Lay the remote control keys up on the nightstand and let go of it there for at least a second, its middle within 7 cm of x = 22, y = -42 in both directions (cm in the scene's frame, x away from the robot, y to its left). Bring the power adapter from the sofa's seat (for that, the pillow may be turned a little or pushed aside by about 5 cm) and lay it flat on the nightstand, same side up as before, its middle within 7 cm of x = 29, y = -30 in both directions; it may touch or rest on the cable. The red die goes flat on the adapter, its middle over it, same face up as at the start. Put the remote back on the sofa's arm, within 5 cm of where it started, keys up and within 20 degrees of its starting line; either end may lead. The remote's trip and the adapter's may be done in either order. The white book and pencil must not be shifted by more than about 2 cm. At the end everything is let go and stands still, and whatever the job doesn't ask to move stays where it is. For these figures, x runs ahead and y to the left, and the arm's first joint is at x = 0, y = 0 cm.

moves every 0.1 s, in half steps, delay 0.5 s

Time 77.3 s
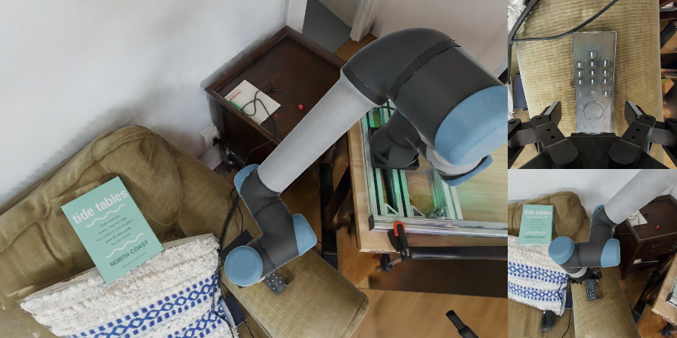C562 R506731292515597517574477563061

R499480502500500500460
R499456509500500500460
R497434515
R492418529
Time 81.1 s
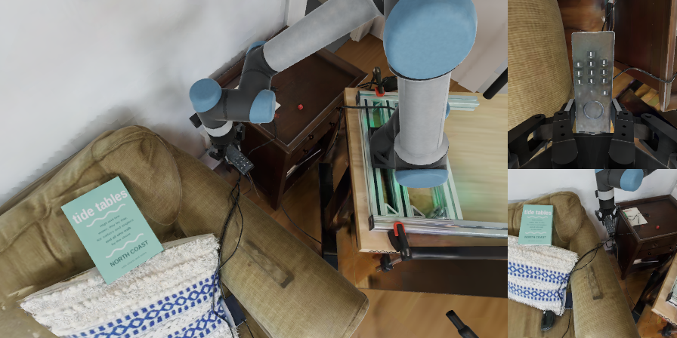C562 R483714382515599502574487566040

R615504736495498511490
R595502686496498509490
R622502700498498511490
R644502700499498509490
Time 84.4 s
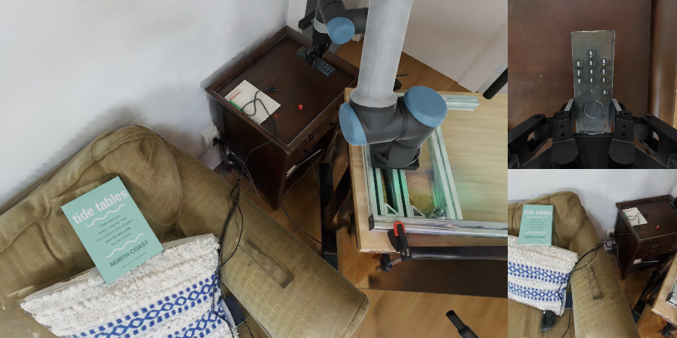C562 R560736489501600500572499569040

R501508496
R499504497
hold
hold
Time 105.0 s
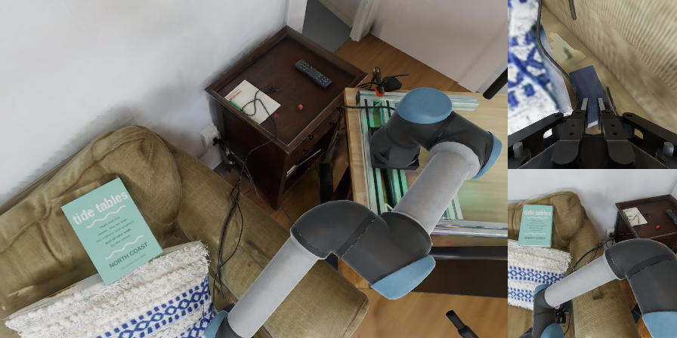C562 R488772251489573567599500515025

R505494493504498501508
R502498497
hold
hold
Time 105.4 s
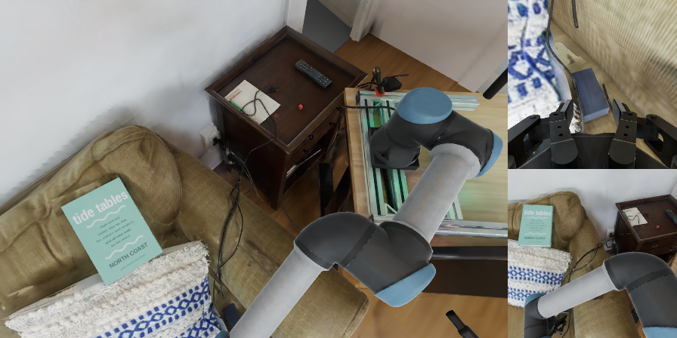C562 R489768247487566574598500517059

hold
hold
hold
hold
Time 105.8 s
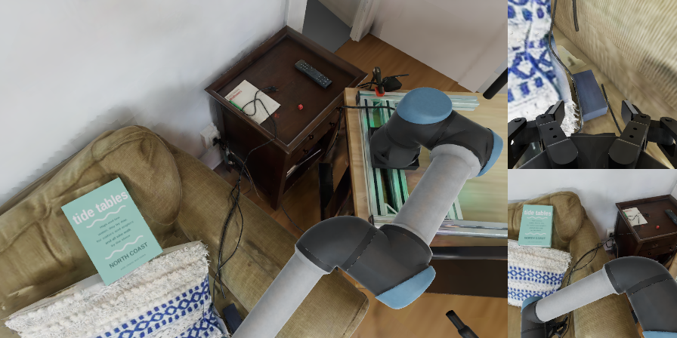C562 R490767246486564575598500518068

hold
R498508503497500501500
R495526511491500499500
R491548523483500496500
R488566535477500494500
R486576546473500494500
R486572549472498495500
R491556542476498496500
R492536529482498498500
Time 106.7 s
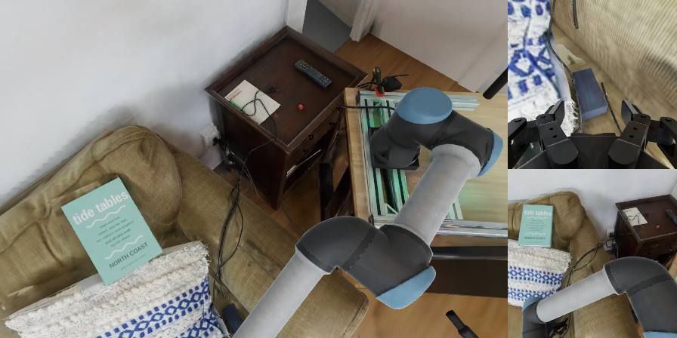C562 R490770247486566574598500519068

R495518518488500499500
R496504509493500500500
R497498505
R496494502
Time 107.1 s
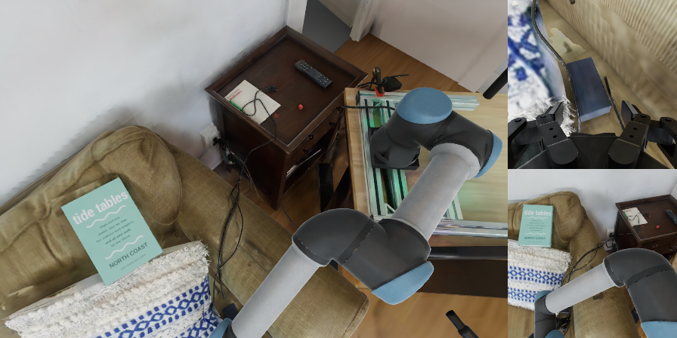C562 R489779252487573567598500519068

R496494499
R496494499
R498494499
R498496499
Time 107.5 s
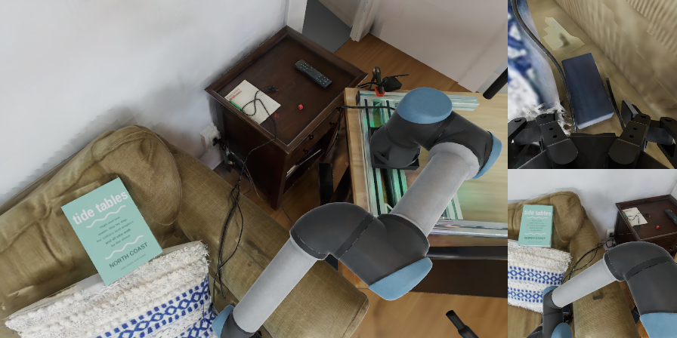C562 R489782254487576563598500519068

hold
hold
hold
hold
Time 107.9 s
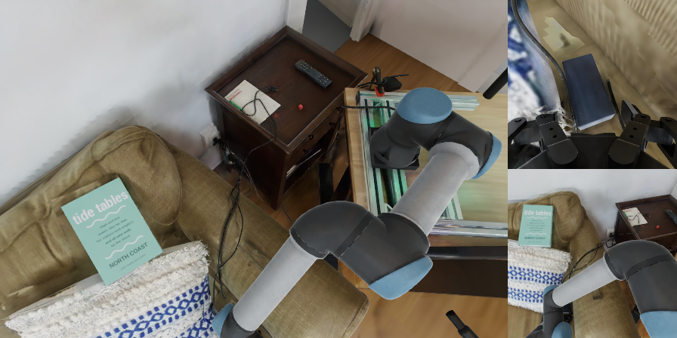C562 R488782254487577563598500519068

R496502502500492500493
R493502503500484500493
R489502505500478500487
R487500505500472500487
R487500505502470501486
R487500505502470501488
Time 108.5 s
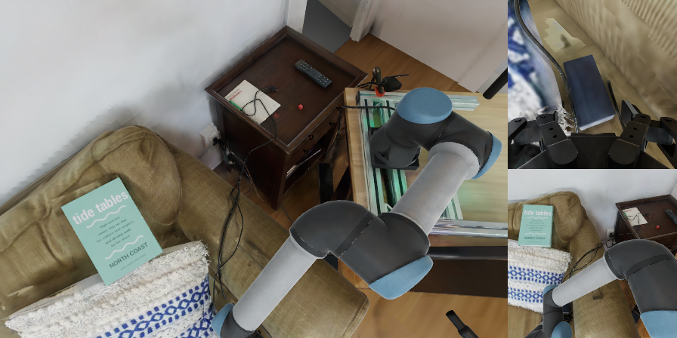C562 R488781254487577563598500519068

R492498504502478501460
R496498502500486500460
R499498502500492500460
R500498500500496500460
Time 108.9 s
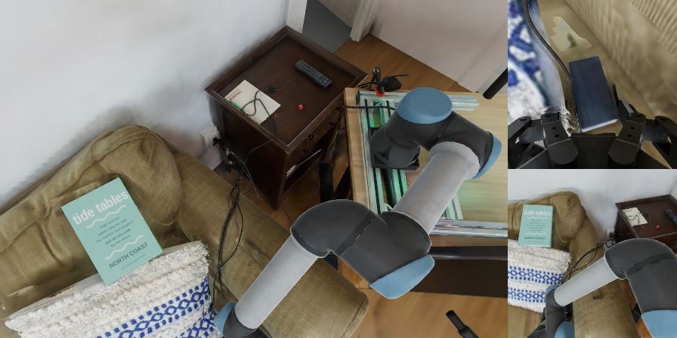C562 R486781255482577561596500528057

R501500498500498500460
R501498498500498500460
R503492495500500500460
R504486491
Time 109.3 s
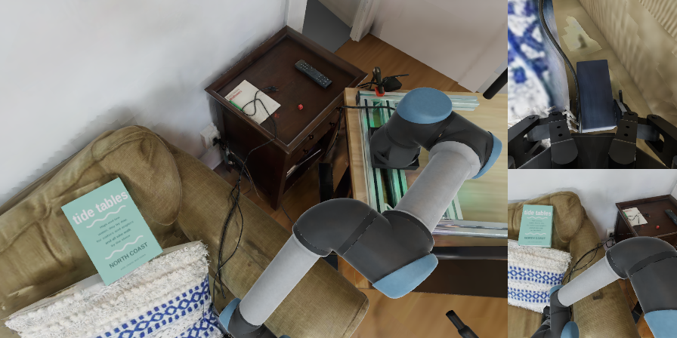C562 R485781255477577560593500536041

R508472481
R511460474
R517438458
R520420446
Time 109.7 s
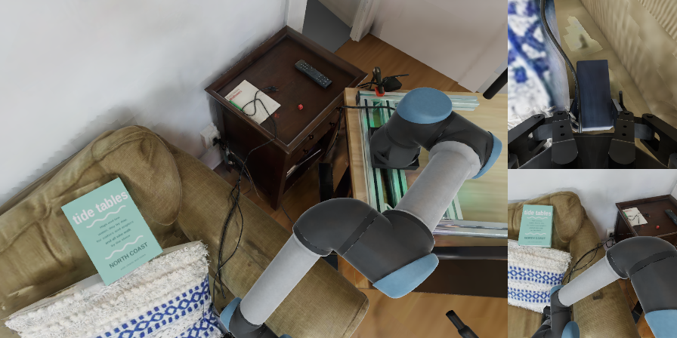C562 R485781255476577559593500537041

R522410440
R524406437
R524406437
R523408438
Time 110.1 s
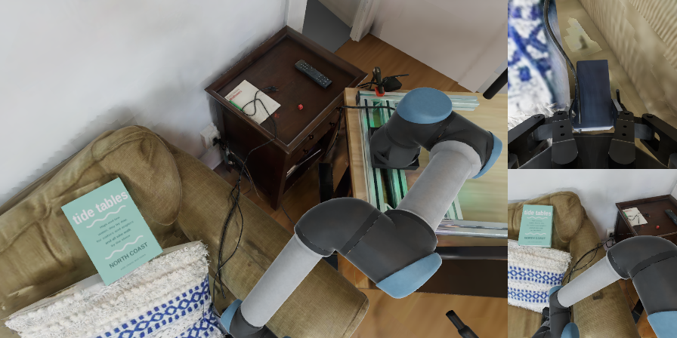C562 R487778253476577560593500537041

R523384455499504502490
R523362474499506502490
R527344504499510502490
R530334530500512500490
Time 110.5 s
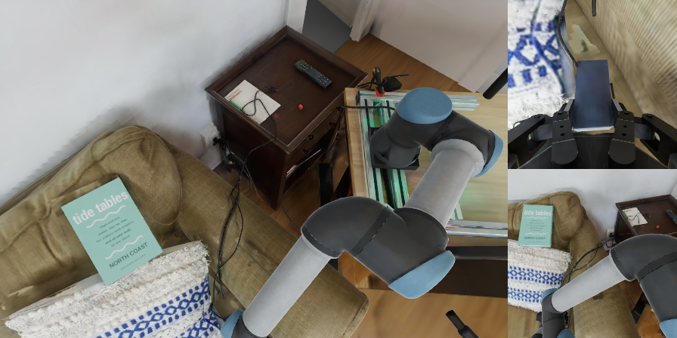C562 R489768246476577560593500537041

R537336559500512500490
R542340580500512500490
R533382569500510500490
R537388581500510500490
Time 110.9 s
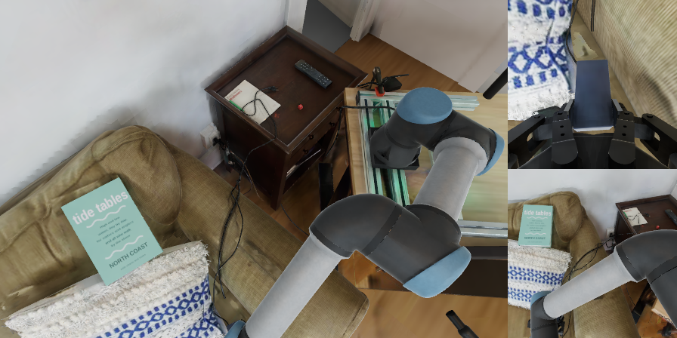C562 R492753242477577560593500536041

R537392591500512500490
R543386607500512500490
R546382621500514500490
R549382630500514500490
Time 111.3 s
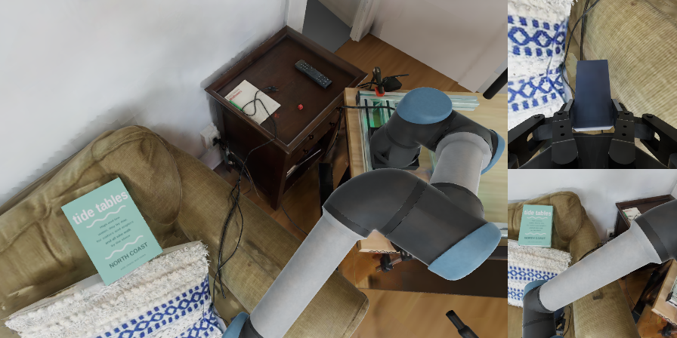C562 R496734248479577561595500532041

R550384636500514500490
R538412604500512500490
R539416606500512500490
R540416612500512500490
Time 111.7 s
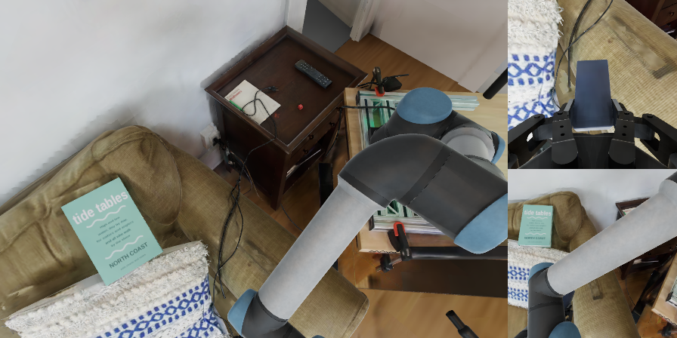C562 R501721259482577562596500528041

R539422609500510500490
R538428604500510500490
R527448577500508500490
R517468550
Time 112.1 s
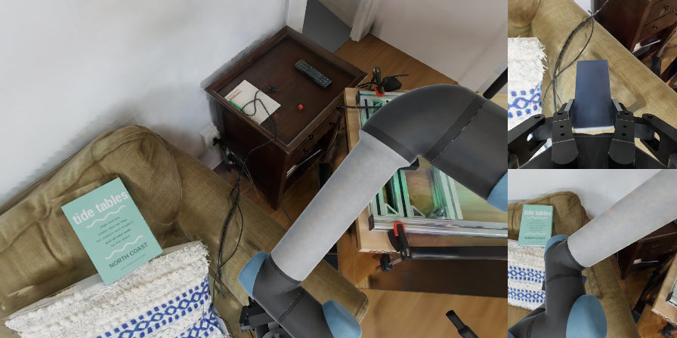C562 R506708274485577562597500523041

R510482528
R504492515
R502496508
R501498506
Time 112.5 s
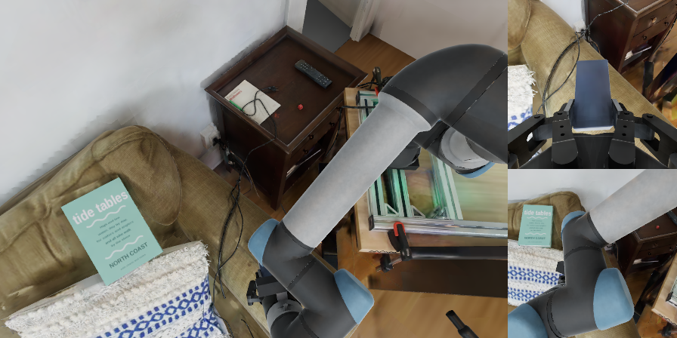C562 R511698286487577563598501519041

hold
hold
hold
hold
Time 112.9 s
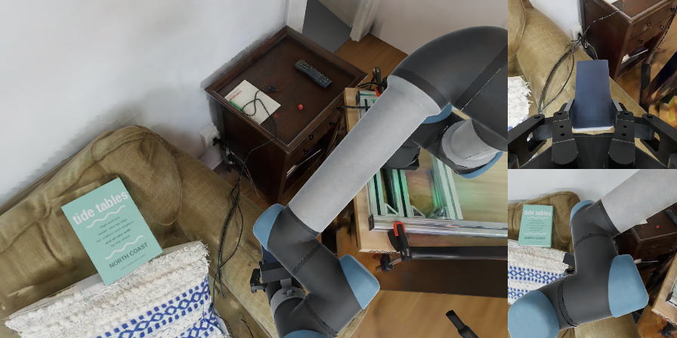C562 R512696289488577563598501518041

hold
hold
R495504504
R477510523498504499490
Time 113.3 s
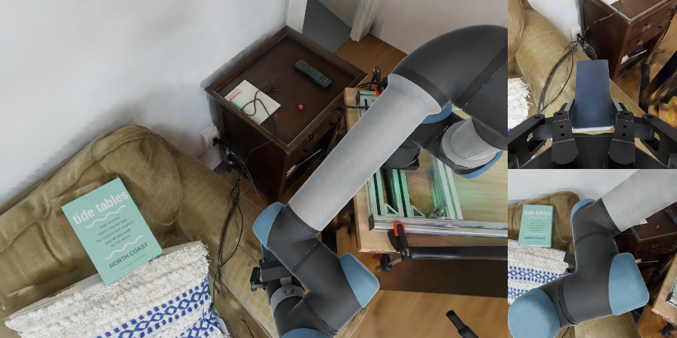C562 R512696290488577563598500518041

R453520555498508499490
R424534596498514499490
R400548642497520498490
R381560688496526499490
R373570735496532499490
R401558694497526501490
R406562729498530499490
R418568764498534499490
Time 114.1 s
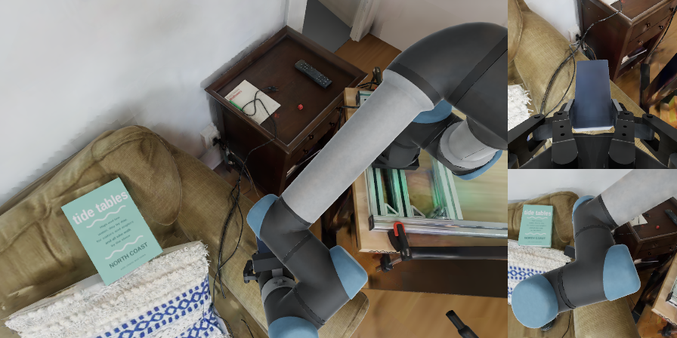C562 R506698298491577563599500513041

R440554718498528499490
R451560760498532499490
R470546695500524500490
R485552742500530500490
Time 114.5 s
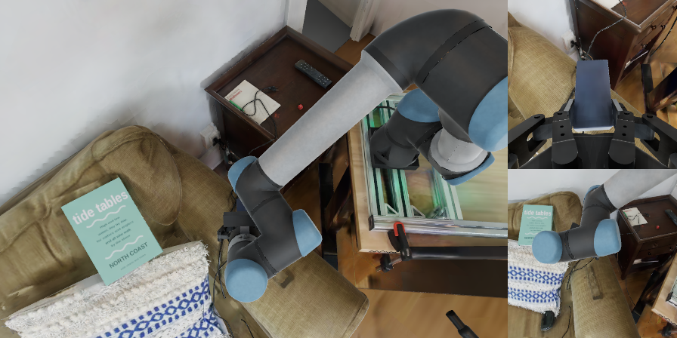C562 R491705322499578562600500501041

R508558786500536500490
R511548738500528500490
R537550775500534500490
R536538702500524500490
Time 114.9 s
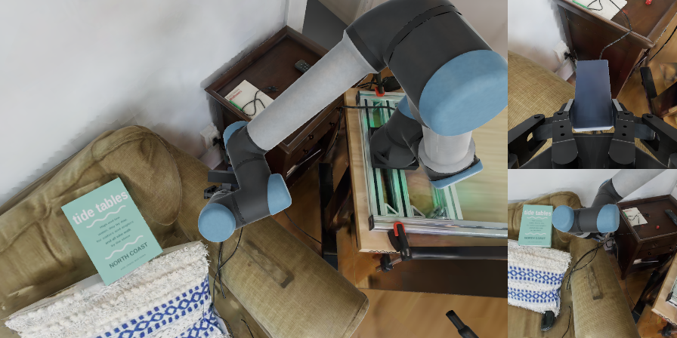C562 R483712351507579561599500488041

R564540735502530501490
R598542761503536499490
R584534713503530499490
R616534730503534499490
